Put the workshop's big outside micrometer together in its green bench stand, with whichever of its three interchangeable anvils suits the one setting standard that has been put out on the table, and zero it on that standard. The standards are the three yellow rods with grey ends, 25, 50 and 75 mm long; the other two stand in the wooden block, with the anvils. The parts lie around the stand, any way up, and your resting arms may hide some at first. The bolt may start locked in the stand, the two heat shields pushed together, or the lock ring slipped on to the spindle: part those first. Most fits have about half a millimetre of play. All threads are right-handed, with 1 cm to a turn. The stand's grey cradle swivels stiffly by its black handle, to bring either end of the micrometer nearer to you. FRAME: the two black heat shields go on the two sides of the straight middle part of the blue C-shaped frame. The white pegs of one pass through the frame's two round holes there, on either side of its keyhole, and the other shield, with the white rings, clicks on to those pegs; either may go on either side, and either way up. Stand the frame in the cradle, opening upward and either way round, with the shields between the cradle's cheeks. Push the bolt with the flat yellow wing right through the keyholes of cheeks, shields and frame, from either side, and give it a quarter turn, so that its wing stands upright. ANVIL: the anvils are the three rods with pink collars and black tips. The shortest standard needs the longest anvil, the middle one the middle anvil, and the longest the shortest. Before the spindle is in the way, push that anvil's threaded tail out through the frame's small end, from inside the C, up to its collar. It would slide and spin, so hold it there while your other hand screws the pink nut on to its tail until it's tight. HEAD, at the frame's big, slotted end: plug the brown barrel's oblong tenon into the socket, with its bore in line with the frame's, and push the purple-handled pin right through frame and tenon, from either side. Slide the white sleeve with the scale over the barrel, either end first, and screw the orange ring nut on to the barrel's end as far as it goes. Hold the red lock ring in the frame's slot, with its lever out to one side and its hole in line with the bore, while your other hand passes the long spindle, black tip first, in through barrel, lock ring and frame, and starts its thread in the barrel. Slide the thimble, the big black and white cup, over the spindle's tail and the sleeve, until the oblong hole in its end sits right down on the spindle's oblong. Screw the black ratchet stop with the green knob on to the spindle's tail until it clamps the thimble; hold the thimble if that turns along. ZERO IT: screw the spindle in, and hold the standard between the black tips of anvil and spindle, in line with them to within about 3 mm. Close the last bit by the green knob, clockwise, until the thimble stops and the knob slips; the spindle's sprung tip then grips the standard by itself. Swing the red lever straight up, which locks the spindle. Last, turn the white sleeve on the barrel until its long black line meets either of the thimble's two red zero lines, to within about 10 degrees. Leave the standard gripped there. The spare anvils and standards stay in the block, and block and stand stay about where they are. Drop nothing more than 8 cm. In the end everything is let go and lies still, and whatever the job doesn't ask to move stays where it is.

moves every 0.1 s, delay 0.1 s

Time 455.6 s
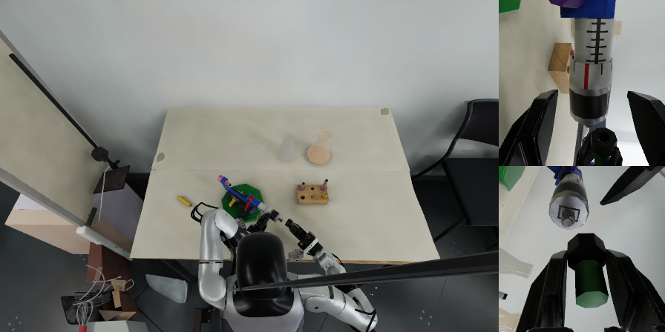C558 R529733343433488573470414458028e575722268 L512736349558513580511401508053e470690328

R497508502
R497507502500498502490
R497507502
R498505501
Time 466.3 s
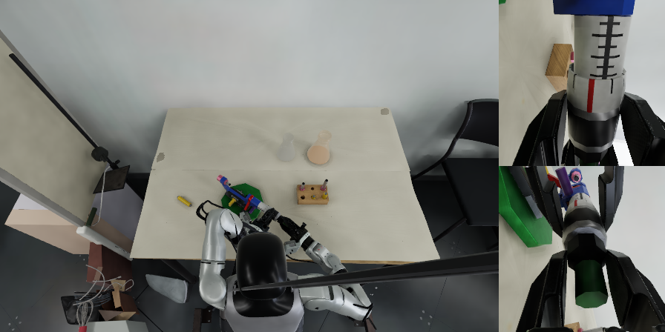C558 R523737347431500572524406522028e575725275 L517737355559514579511401509037e474688328

R501499500484499514490
R501499500483499514490
R501499500483499514490
R501499501483499514490
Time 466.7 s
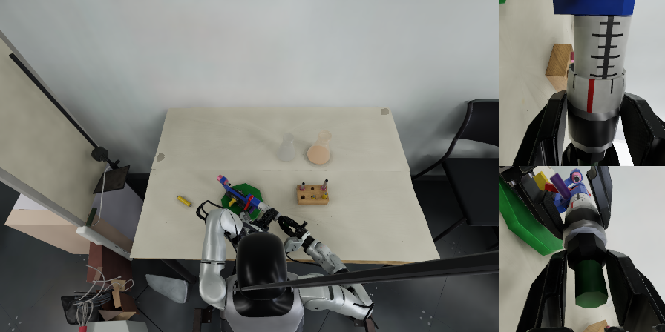C558 R523738347430503571537417541028e575725276 L517737355559514579511401509037e474688328

R500499501483500514490
R501499500483500514490
R501499500483500513490
R501499500483499514490
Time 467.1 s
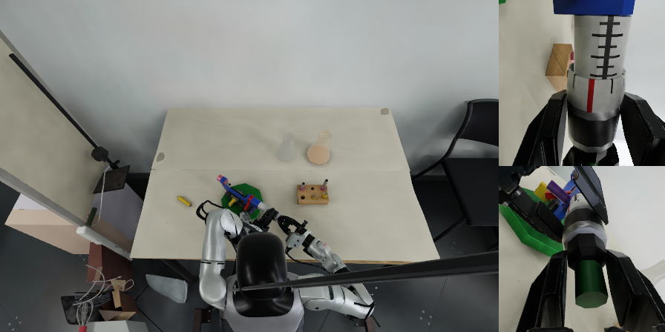C558 R522738347428507569548433557028e576724276 L517737355559514579511401509037e474688328

R501499501483500514490
R501499501484500514490
R501499501484500513490
R501499500484499513490e505493505
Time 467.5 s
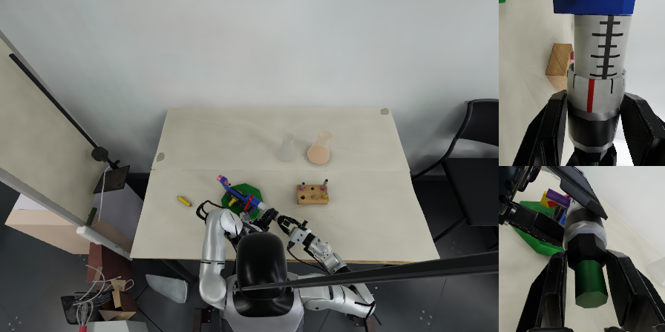C558 R522738347426510567556454569028e577723277 L517737355559514579511401509037e474688328

R501499500483499513490e505492505
R501499501483500514490
R501499501483500514490
R501499501483500514490
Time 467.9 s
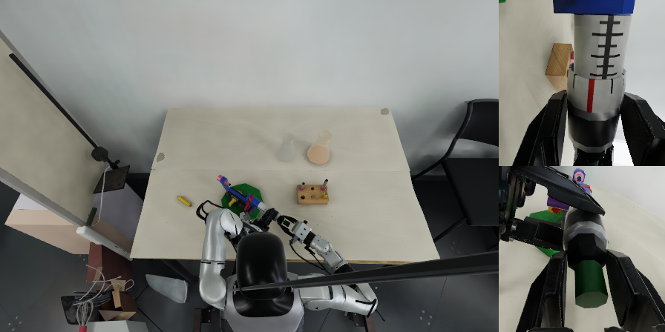C558 R522738347424513564560478577028e578721279 L517737355559514579511401509037e474688328

R501499501483500514490
R502499501484500513490
R502499501484499513490
R502499501484499513490
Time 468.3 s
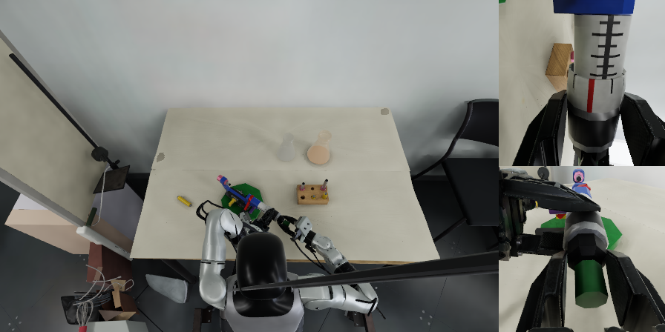C558 R522738347422513561562504579028e578721280 L517737355559514579511401509037e474688328

R501499501483499513490
R501499501483499513490
R502499501483499513490
R502499501484500513490
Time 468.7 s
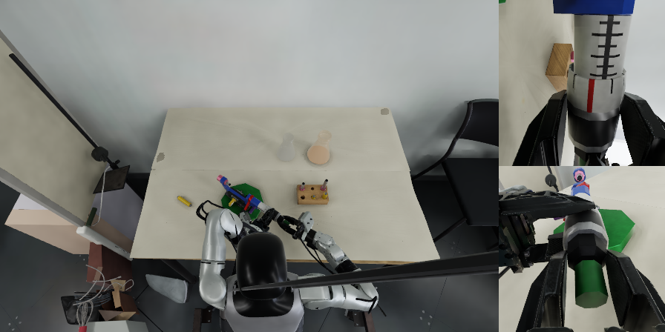C558 R522738347419513557558529576028e579720281 L517737355559514579511401509037e474688328

R502499501484500513490
R502499501484499513490
R502499501483499513490
R501499501483499513490
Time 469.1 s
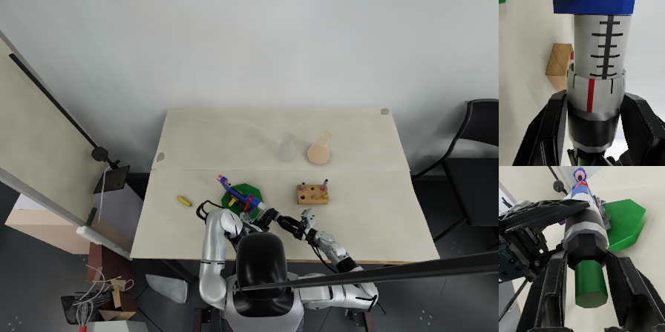C558 R522738347416512553551551569028e579720283 L517737355559514579511401509037e474688328

R501499501483500514490
R501499501483500514490
R502499501483499514490
R501499501483499514490
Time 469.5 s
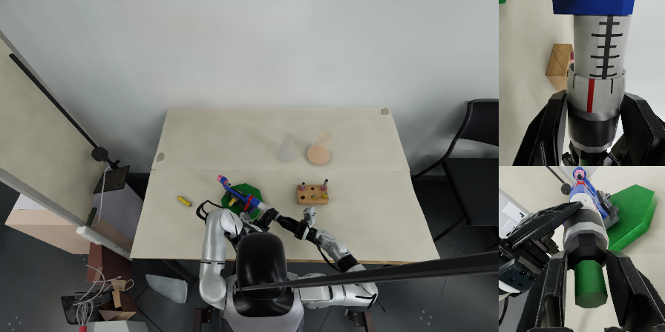C558 R522737347414510550542571556028e579719285 L517737355559514579511401509037e474688328

R501499501483499514490
R501499500483500514490
R501499500483500514490
R501499500482500515490
